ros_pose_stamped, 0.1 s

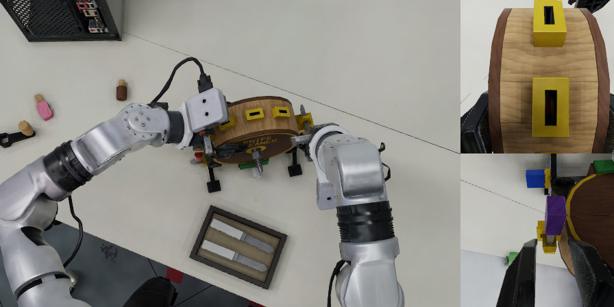R 408 -59 172, 42 26 -87, -52 85 0, 24. L 379 59 165, 48 -72 -51, -84 -55 -1, 62. Camera 105 -38 942, 28 11 -95, 37 -93 0
right_pose: {position: {x: 0.4076, y: -0.0590, z: 0.1723}, orientation: {x: -0.261, y: 0.931, z: 0.070, w: 0.246}}
right_gripper: {position: 0.0235}
left_pose: {position: {x: 0.3790, y: 0.0592, z: 0.1653}, orientation: {x: 0.763, y: -0.417, z: 0.437, w: 0.230}}
left_gripper: {position: 0.0620}

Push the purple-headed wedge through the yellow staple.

right_pose: {position: {x: 0.3990, y: -0.0629, z: 0.1894}, orientation: {x: -0.263, y: 0.932, z: 0.069, w: 0.239}}
right_gripper: {position: 0.0241}
left_pose: {position: {x: 0.3765, y: 0.0574, z: 0.1644}, orientation: {x: 0.762, y: -0.419, z: 0.433, w: 0.237}}
left_gripper: {position: 0.0221}
